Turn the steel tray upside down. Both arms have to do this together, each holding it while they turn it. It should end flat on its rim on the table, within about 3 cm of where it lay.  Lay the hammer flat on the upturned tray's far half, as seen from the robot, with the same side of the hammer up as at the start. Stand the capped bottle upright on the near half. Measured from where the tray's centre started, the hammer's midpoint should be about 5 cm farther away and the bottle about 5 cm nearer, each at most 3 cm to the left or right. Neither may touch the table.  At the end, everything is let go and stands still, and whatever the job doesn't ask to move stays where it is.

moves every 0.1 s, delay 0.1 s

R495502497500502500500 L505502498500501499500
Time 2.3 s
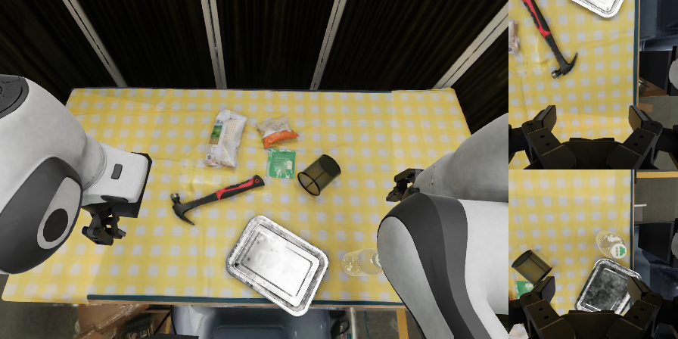C566 R564634282501600503492503400085e556552160 L440636288498600501491500400085e431551170

R490504493499503500500 L510503496499503498500
R476508483498506499489 L524508490498507495489
R466510477497510499489 L533511486497509493489
R455514469496512498479 L544516481496512490479
R452517466496514498487 L549517479495514489488
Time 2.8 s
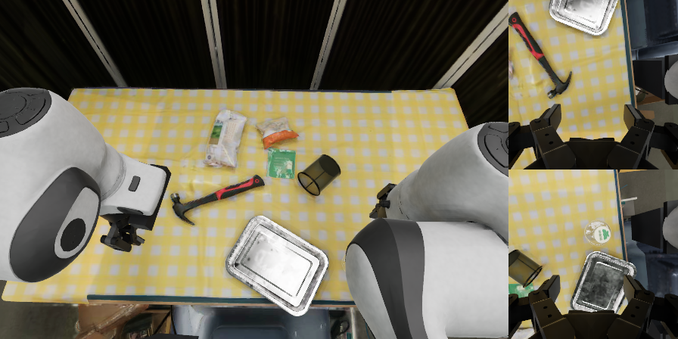C566 R551638272502600498478499403072e555555156 L453641283507600496476497403073e428551171

R451522466495515498477 L551523479495514489476
R452524467496515498486 L549527481495514489485
R456532470495514498477 L544536484495514488475
R459538472496514498483 L540540485495515488482
R466548478498509499489 L533547488498508493490
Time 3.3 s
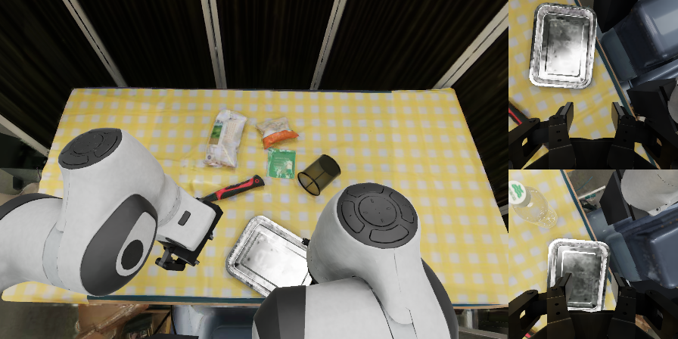C566 R528653255505599488452492413038e554557153 L477656272524595482450496414037e424548182

R471554483499504500500 L529551490
R480559487 L520555492
R486561491 L515558494
R493560497 L507556500
R495559499 L504553500
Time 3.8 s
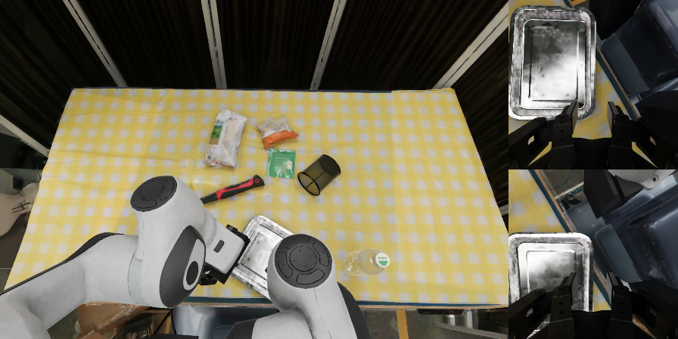C566 R519682248505599487449491414036e551550169 L487684267525595481449497414036e433543204

R498549502 L502542501
R499540502 L502533502
R500523502e489498542 L503520502
R499515501 L501513502
R499505501 L501505501
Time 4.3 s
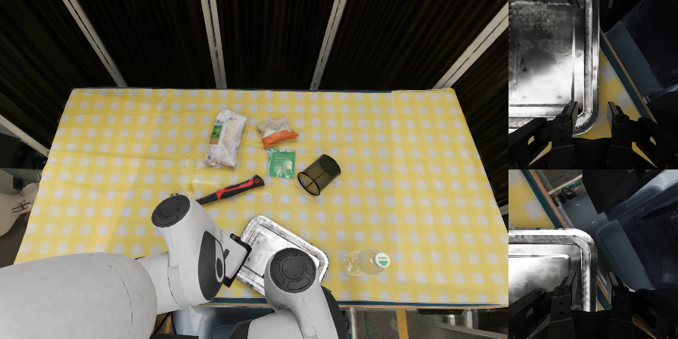C566 R518700249504599487449491415036e545544197 L487700268526595481449497414036e446545222

R499502500 L501502501
hold
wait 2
R499505500 L501506500
R499510500 L500511499
R500514500 L500514499
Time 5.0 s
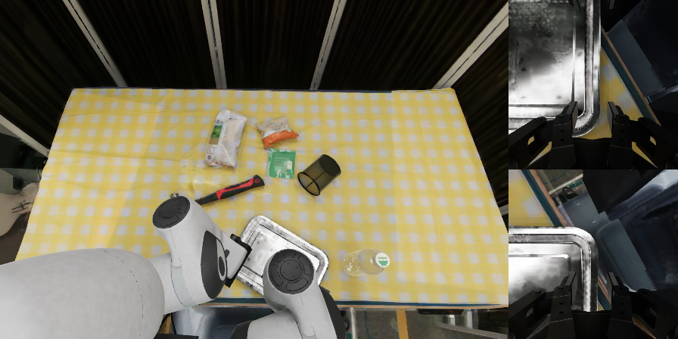C566 R518702248504599487449491414036e545544202 L487702267526595481449497414036e448546224

R501514500 L501513500
R500511500 L502509501
R499509500 L501508500
R500504500501500500464 L500504501500501500464
R500501501500500500464 L500501501500501500464
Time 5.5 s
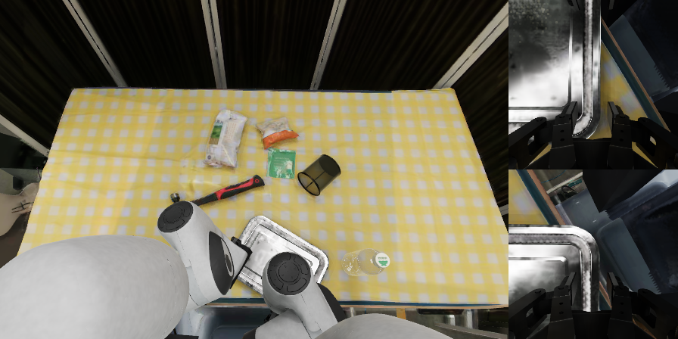C566 R518707248504599487449491415033e546545213 L487707267526595481448497414033e452548229

R500499500500500500467 L500499501500500500466
R500499500500500500476 L499499500499500500476
R500499500500500500482 L499499499499499500477
R500500499500500500482 L499499499499499500477
R499492499500500500482 L498492498499500500477
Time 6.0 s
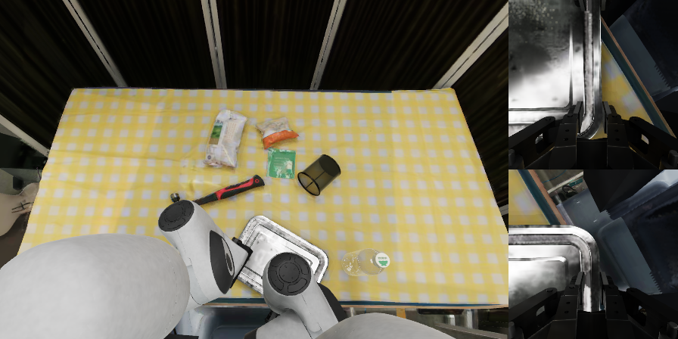C566 R518707249504599488449492415018e545545208 L487706268526595481448497415023e451547227

R499484498 L498484498
R498469498498499501490 L497469497497499502490
R497461496496499502490 L497461496495499503479
R498459497493500505485 L497459498492499505480
R498462498492499506486 L498461499490498506482
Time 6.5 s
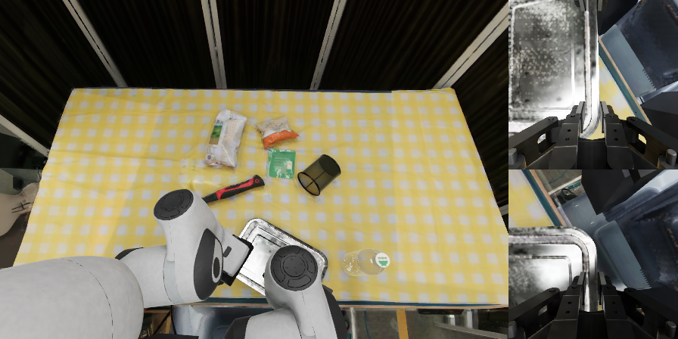C566 R518692248502599484450487415013e545545186 L487691266523594475449490415017e441544217

R499463499489499507487 L498462499488499508484
R500460499488499506488 L499460500487499508484
R501458500487499507488 L499458500486499509485
R502458501486499507490 L500458500486499509490
R502465501485499508490 L500464500486498509490
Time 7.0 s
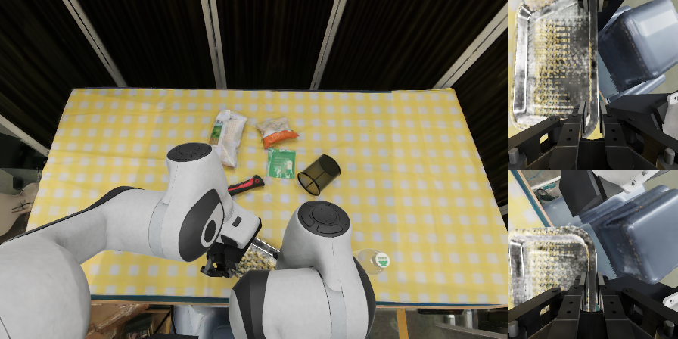C566 R518672247490592463455463419011e549547176 L487671266511588454453464419014e437543213

R502470502485499508490 L500471501486498509490
R501484503482499509490 L499485502482499511490
R502492504479499511490 L500493503479499512490
R503499507476499512490 L501500506476499513490
R504500509475499513490 L503499508476499514490
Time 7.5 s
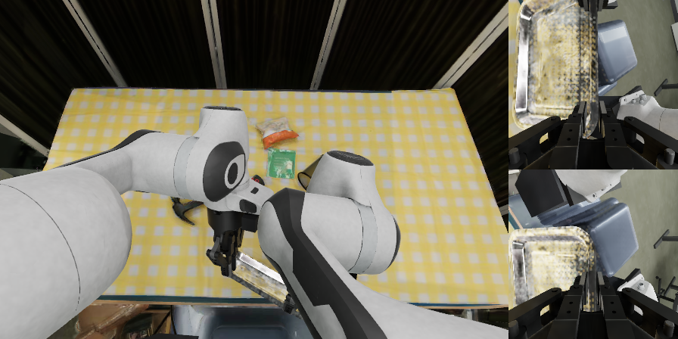C566 R519664248475571434466430437011e552545198 L487664266497568427465431437014e446548228

R505498511476499513490 L504498509476499514490
R506499512476499512490 L504499511476499513490
R506500513479499510490 L505500513479499511490
R507501515481499509490 L505500514481499510490
R508501516487500507490 L506500515487500508490
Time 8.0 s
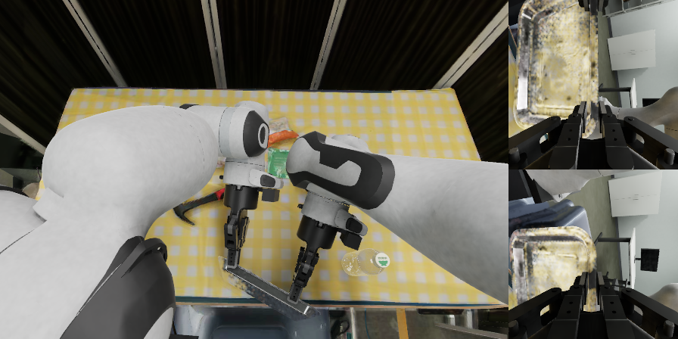C566 R521664253465533412485406471011e559551233 L490665270487532406484406470014e460563253

R508502515491500505490 L507501516491500506490
R509506519495500503490 L508505519495500504490
R511508521495499502490 L510507521496500503490
R513513526 L512512525
R514514527499500500490 L513514527
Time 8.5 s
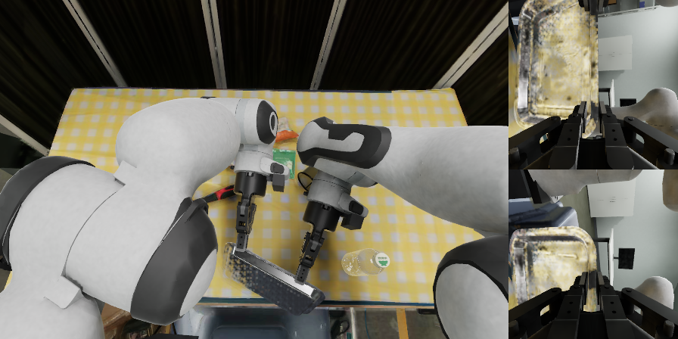C566 R527669263464521409491402481011e564561250 L495669280486521403489403480014e465578266

R514517528 L514516528501500500490
R514521527502500499490 L514520528
R513523525 L512522526501500500490
R513523526502500499491 L512523526501500500488
R512526523503500498491 L511525524504500500488
